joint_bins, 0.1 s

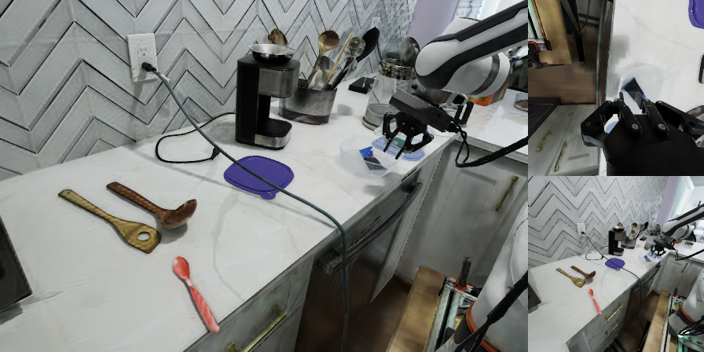R joints -3 -22 -50 -143 -9 137 46, 314 -365 73, 22 -1 -97, 97 -3 22, 33. Camera 157 518 471, 46 -71 -53, -81 -58 7

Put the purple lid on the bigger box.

131 131 139 129 129 124 138 93
